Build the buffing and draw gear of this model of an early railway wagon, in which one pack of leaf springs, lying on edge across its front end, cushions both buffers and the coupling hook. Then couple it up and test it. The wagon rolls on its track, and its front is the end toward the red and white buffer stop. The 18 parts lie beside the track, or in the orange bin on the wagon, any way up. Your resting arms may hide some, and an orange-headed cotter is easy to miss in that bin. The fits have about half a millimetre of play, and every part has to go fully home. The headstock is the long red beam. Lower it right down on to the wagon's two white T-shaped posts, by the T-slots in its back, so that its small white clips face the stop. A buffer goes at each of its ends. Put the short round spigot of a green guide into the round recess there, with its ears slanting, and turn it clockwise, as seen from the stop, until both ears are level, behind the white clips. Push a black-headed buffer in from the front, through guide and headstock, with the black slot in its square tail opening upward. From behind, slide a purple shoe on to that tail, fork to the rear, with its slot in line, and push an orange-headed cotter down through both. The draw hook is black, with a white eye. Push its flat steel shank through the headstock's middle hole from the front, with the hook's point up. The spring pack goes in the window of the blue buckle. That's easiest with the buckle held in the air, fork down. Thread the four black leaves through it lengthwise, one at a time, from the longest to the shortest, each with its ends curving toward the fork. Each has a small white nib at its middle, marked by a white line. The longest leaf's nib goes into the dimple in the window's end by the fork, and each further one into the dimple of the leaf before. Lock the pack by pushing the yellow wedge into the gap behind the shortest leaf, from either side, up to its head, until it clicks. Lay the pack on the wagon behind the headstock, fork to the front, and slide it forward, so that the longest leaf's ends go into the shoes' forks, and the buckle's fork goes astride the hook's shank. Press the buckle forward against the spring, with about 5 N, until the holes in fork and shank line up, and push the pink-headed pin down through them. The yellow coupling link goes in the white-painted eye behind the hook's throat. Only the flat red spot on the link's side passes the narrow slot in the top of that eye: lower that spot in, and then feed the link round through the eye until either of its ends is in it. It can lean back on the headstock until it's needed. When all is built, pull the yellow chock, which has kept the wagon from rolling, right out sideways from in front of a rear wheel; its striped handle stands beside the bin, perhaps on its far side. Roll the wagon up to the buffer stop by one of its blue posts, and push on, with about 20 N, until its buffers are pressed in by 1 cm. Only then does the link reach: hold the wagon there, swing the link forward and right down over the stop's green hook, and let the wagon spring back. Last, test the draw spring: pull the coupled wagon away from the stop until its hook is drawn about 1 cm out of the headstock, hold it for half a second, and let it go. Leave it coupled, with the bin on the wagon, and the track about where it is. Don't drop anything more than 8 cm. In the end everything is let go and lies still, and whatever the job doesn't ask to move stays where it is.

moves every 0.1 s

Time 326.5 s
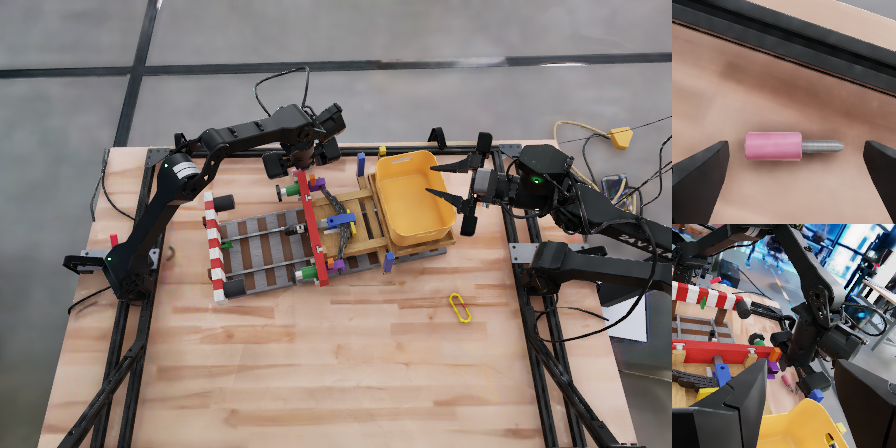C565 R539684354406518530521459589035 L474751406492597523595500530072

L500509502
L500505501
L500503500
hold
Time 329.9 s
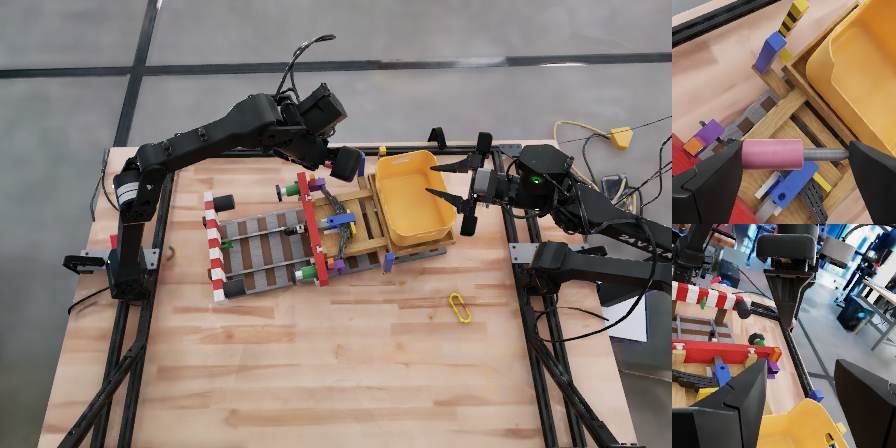C565 R539684354406518530521459589035 L497695371547586520576472442055

L504433439513536485490
L499439443513532486490
L495450452512527488490
L493462465509520490490
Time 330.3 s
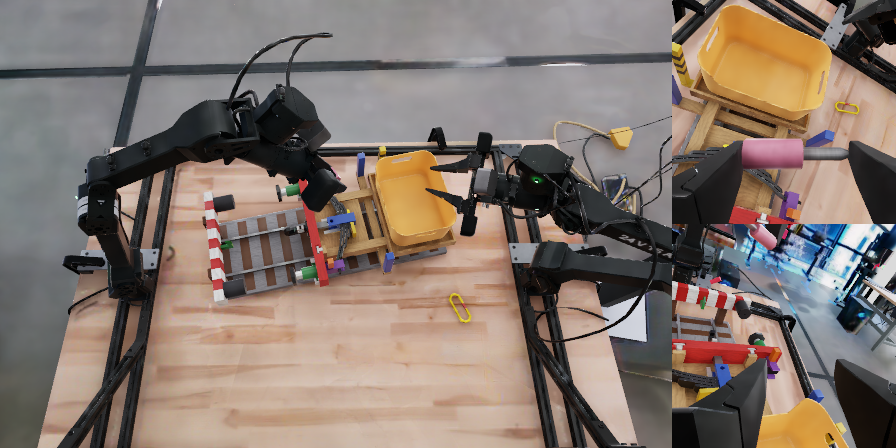C565 R539684354406518530521459589035 L496672350569572508539473412055

L495478480505512494490
L498492492502505498490
L500498498
hold
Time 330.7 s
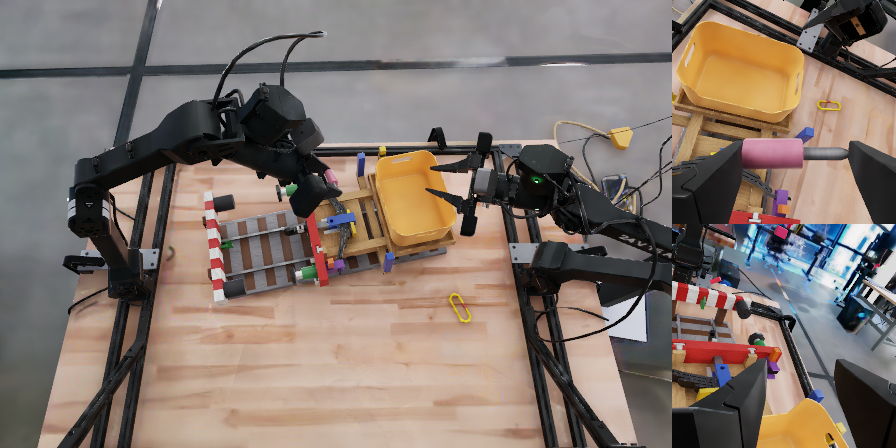C565 R539684354406518530521459589035 L495668346572570505532474409055

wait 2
L501503496500501501490
L504514485501504503490
L507528471502508506490
L507543455503513508490
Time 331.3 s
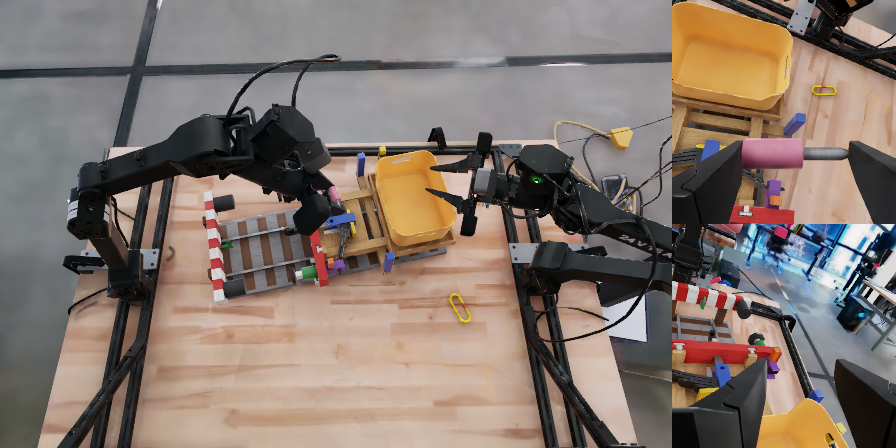C565 R539684354406518530521459589035 L497676338568573500526477406055

L504554443504517510490
L497564433505519512490
L487570428506521513490
L476575426507523513490
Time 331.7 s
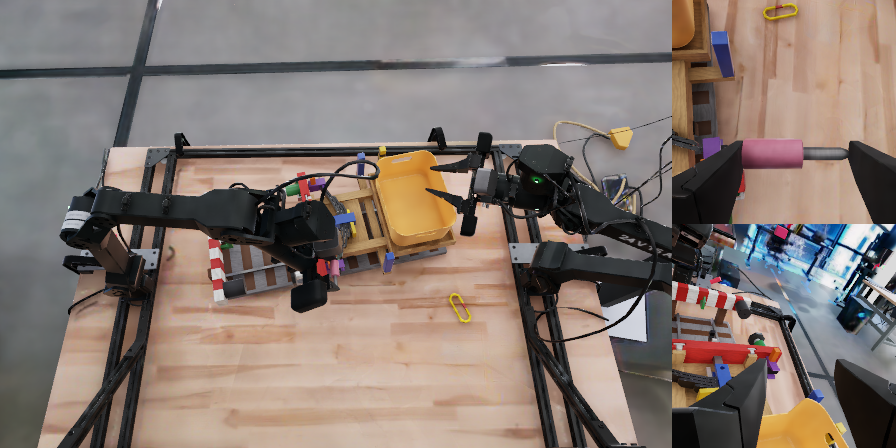C565 R539684354406518530521459589035 L494702311553584489502486401055

L465576429508524513490
L455574435509524513490
L448570445509523512490
L444564455509522510490
